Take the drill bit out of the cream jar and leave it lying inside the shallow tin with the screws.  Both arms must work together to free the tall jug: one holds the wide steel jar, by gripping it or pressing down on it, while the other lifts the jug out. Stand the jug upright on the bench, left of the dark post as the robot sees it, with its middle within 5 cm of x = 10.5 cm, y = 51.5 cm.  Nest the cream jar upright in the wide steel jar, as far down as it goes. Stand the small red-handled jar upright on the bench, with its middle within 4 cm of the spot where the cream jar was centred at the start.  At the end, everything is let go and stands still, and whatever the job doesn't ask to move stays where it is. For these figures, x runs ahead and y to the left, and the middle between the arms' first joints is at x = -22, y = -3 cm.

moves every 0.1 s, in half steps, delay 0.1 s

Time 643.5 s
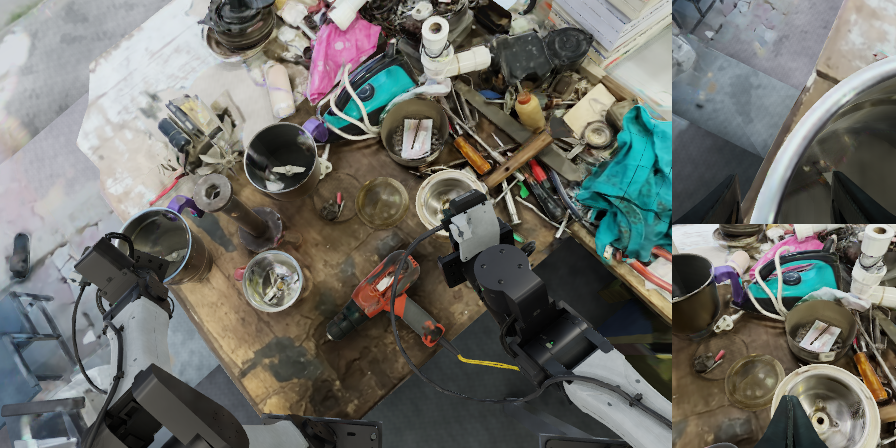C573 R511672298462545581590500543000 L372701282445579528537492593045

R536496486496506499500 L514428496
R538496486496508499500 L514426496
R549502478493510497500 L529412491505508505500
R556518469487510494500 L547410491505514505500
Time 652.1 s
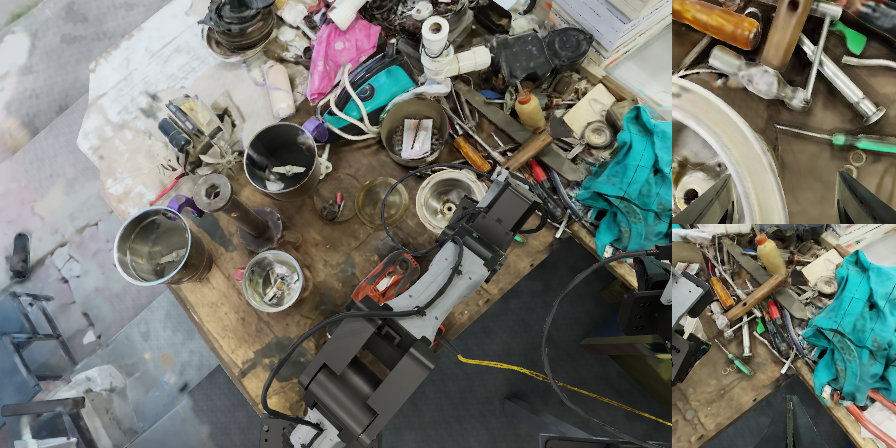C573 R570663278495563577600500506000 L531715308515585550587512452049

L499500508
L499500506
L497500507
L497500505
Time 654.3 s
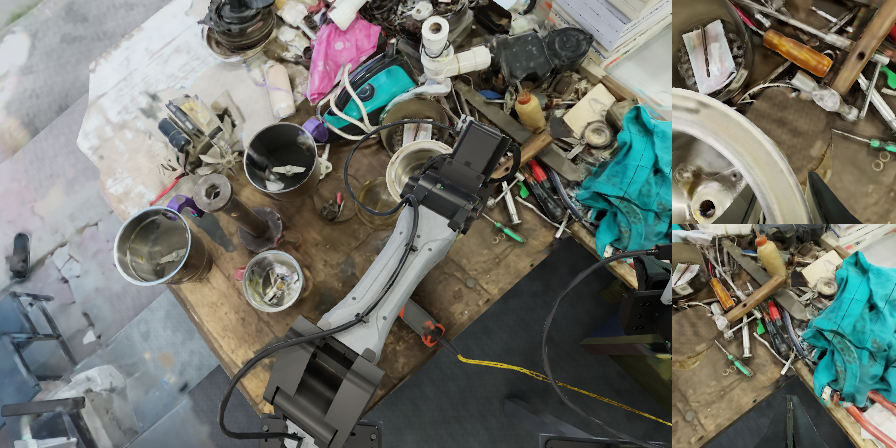C573 R570663278495563577600500506000 L515689317511588547593508463022

L426400522510486500490
L413396528512484500490
L406394531514482500490
L407398529514484502490
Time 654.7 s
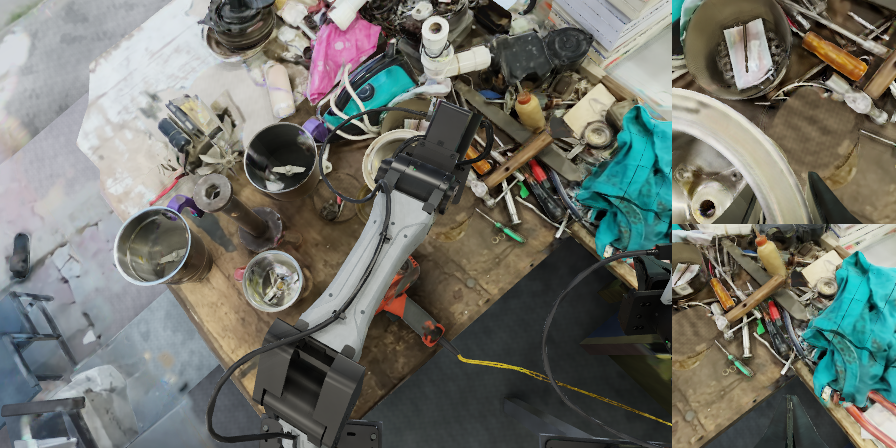C573 R570663278495563577600500506000 L507685321507588546595508470021

L411404524512484502490
L411408524512486502490
L408414522510486500490
L406426523509486503490
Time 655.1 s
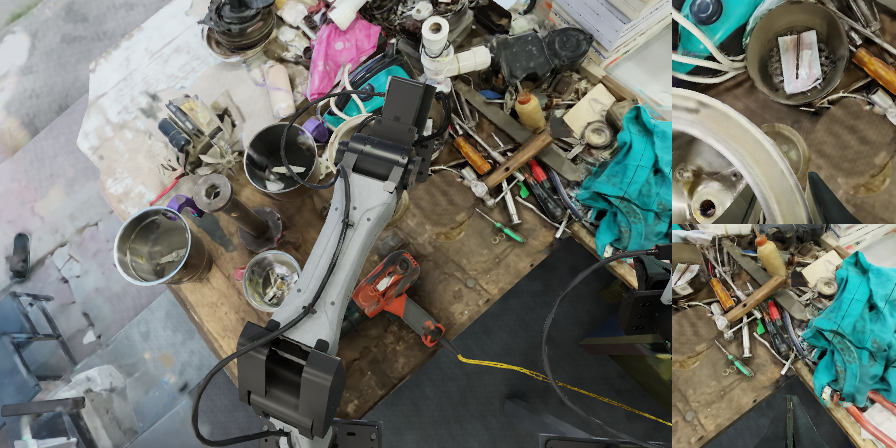C573 R570663278495563577600500506000 L493679327502588548597509479021

L406436521507486503490
L410448522507486503490
L410464522503486504490
L409476524501486506490
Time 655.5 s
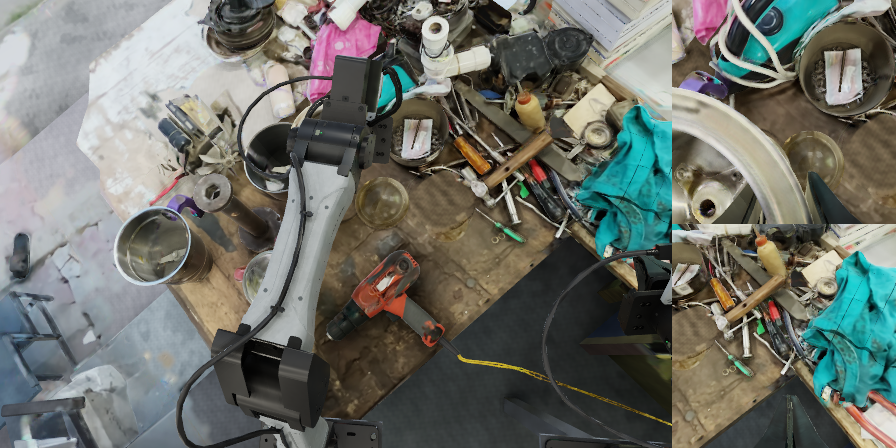C573 R570663278495563577600500506000 L479672332499587549599508489021

L409482524499486506490
L414484521499488506490
L424478518501490504490
L438476516501492504490
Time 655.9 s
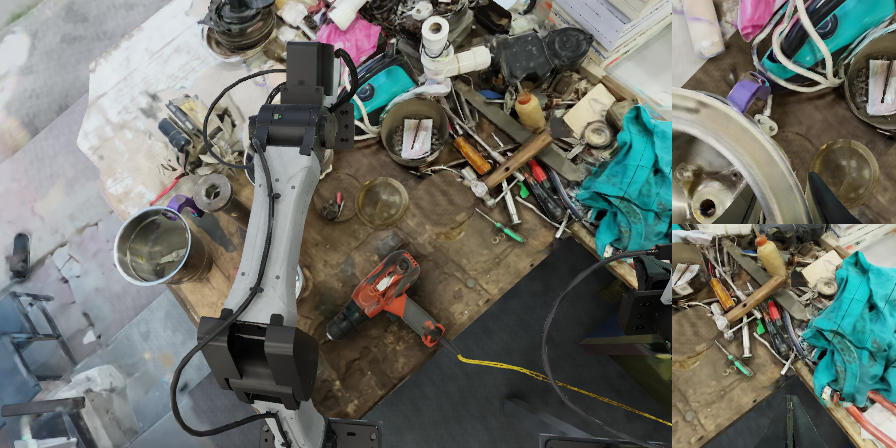C573 R570663278495563577600500506000 L463673338493588547600509498021

L449476512501494504490
L459478508501496506490
L466480503501496506490
L470478501503496506490
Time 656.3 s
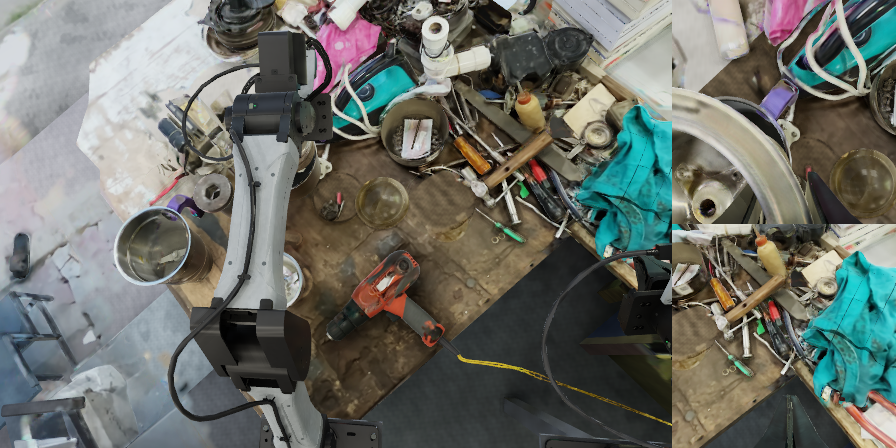C573 R570663278495563577600500506000 L457672340491588546600509502021

L470478503503496504490
L470476503503498504490
L470476505503498506490
L472478502503498506490
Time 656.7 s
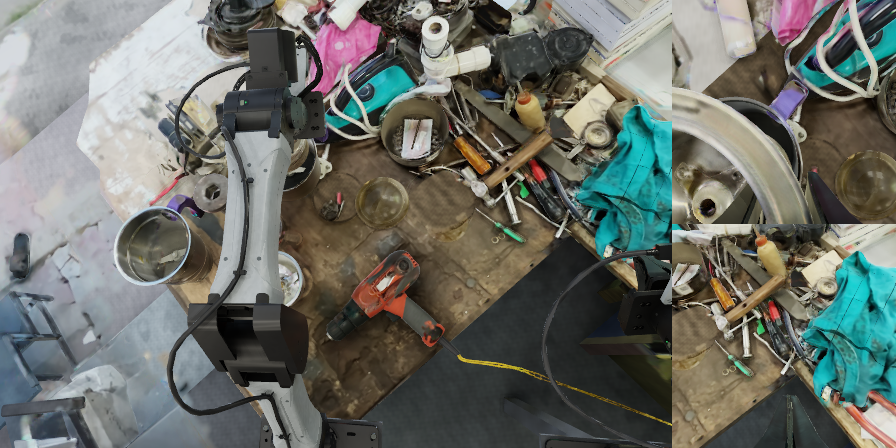C573 R570663278495563577600500506000 L454672341491589546600508504021

L478478501503498506490
L482478499503498506490
L486476498503498506490
L488476498503500506490
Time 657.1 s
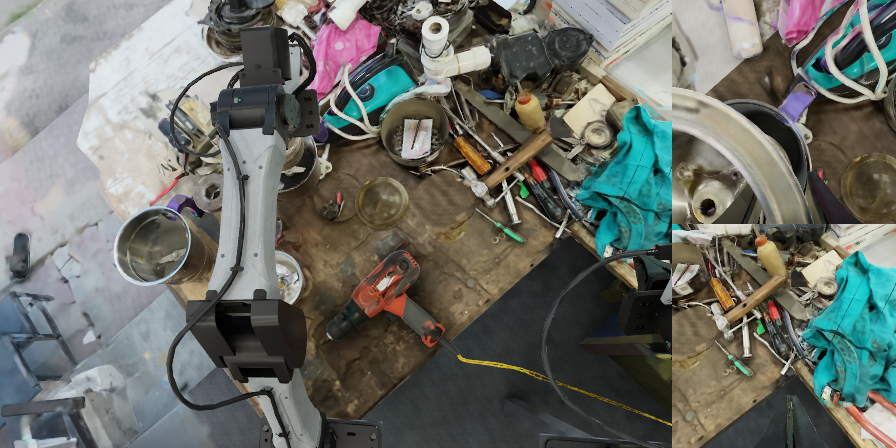C573 R570663278495563577600500506000 L453673342490589545600509504021

L488476498505500505490
L488476498505500505490
L490478498505498503490
L491478497
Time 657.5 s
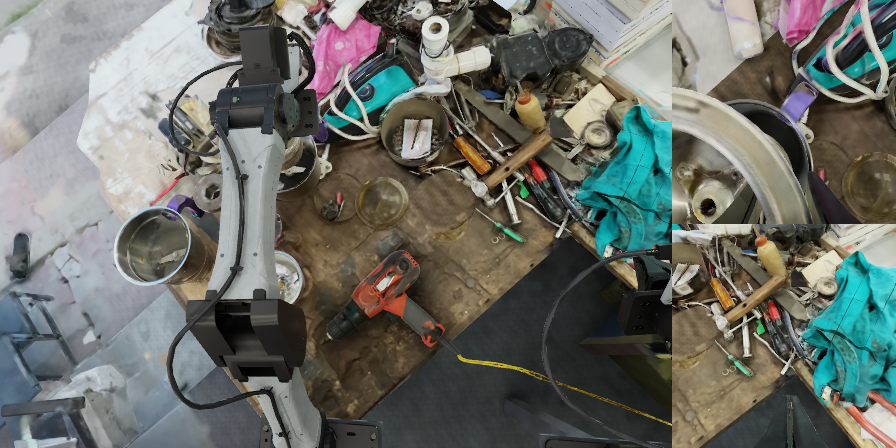C573 R570663278495563577600500506000 L452672342490589545600509504021

L493478497
L493480497
L495482497
L496482499
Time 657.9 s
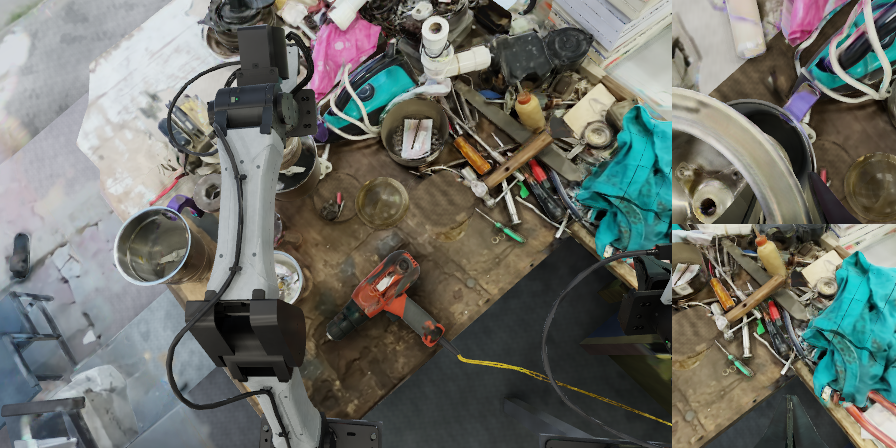C573 R570663278495563577600500506000 L451672342490589545599509504021

L498482498
L500482498
L500482498
L500486498
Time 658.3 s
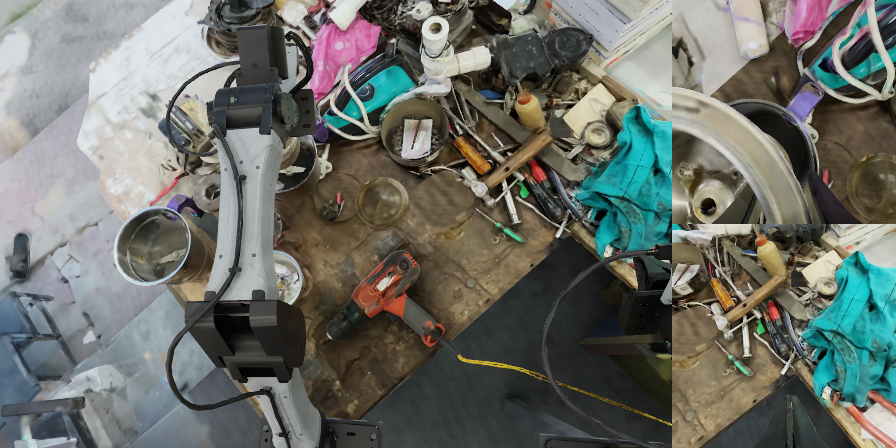C573 R570663278495563577600500506000 L451671342489588545599510505021

L500492500
hold
L500504502
L500504502
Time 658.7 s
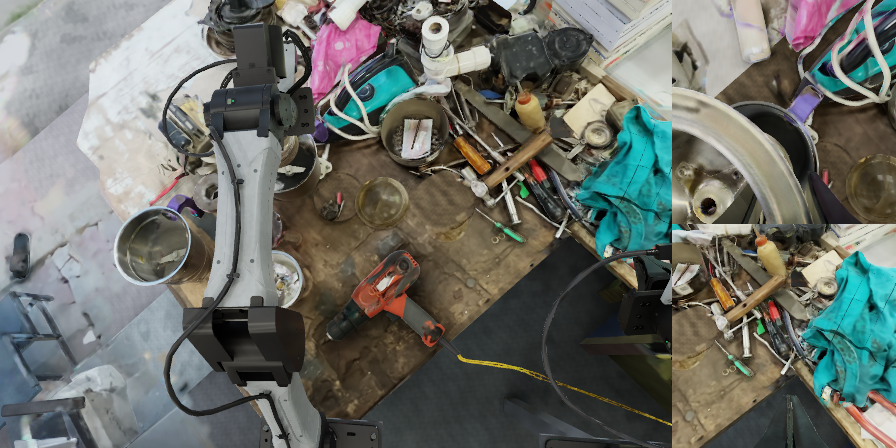C573 R570663278495563577600500506000 L451669341489588547599510505021

L500504502
L500506502
L500508500
L500508500
L500508500
L500508500
L502530500
L504554497
L504578497
L504580501
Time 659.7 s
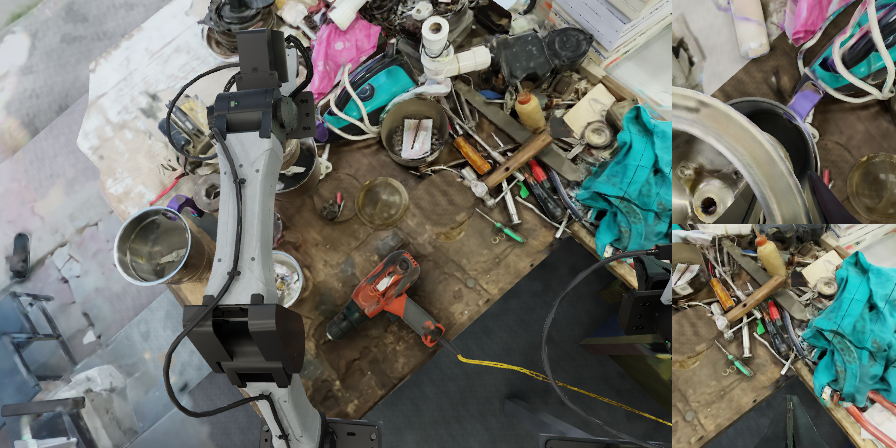C573 R570663278495563577600500506000 L451674340489589544599510505021

L504558512508500501490
L503538520514500500490
L503514520516500501490
L505512517514500500490
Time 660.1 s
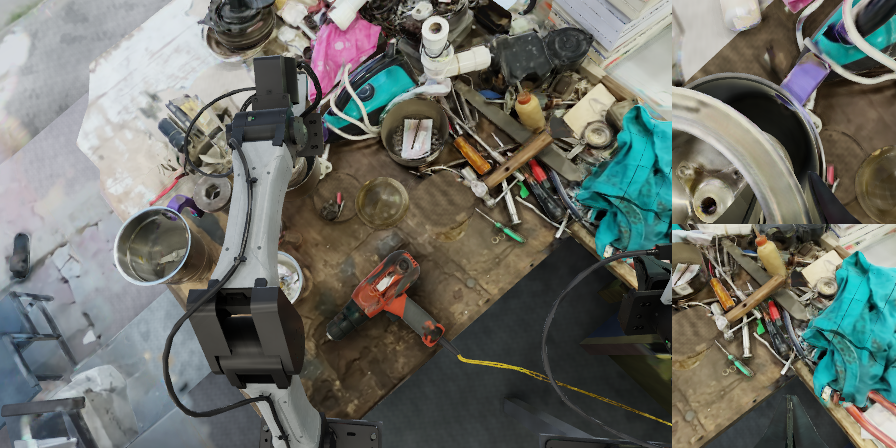C573 R570663278495563577600500506000 L451688339489590542599510504021

L504510512512500500490
L504510510510500500490
L505510505508500501490
L505508505508500501490
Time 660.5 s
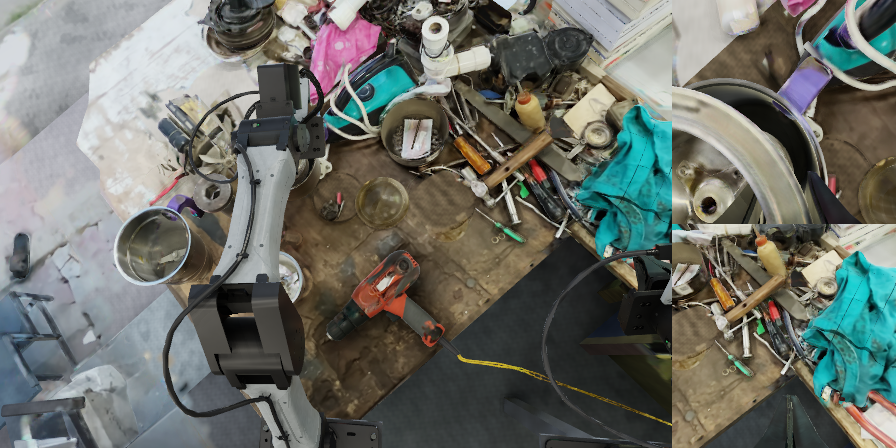C573 R570663278495563577600500506000 L451691340489589543599510504021

L505510503508500501490
L505512503506500501490
L505506503506500501490
L505504503506500501490
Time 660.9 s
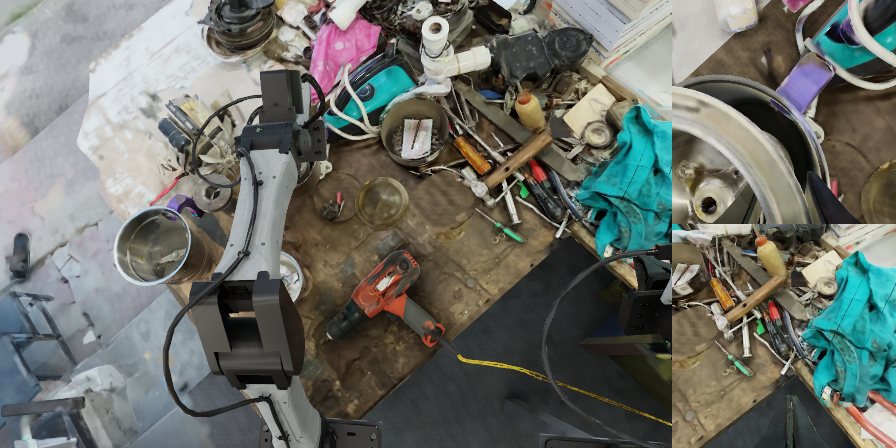C573 R570663278495563577600500506000 L451693340489589544599511505021

L504510501506500501490
L506510499
L506506499
L506502501
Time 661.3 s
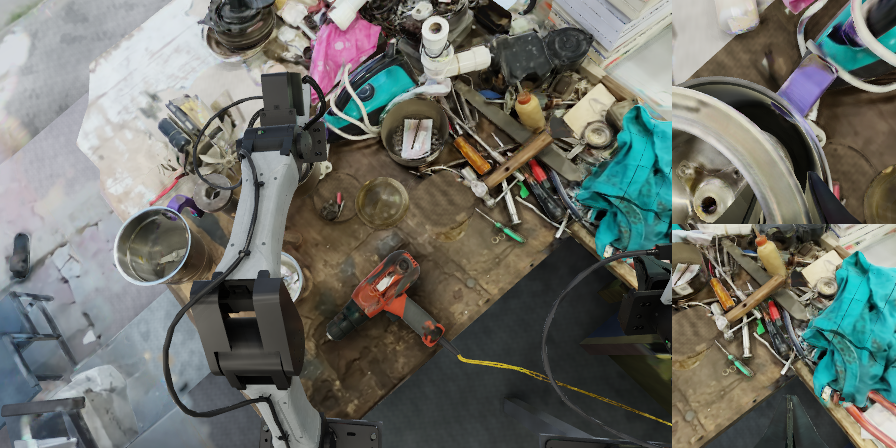C573 R570663278495563577600500506000 L451694340488589545599511505021

L506502499
L506502499
L508502499
L506502499
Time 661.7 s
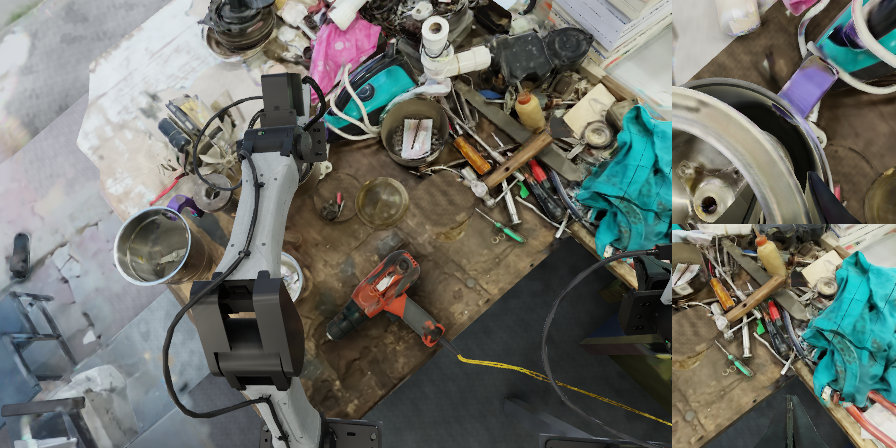C573 R570663278495563577600500506000 L451694340488588545599511505021

L504502499
hold
hold
hold
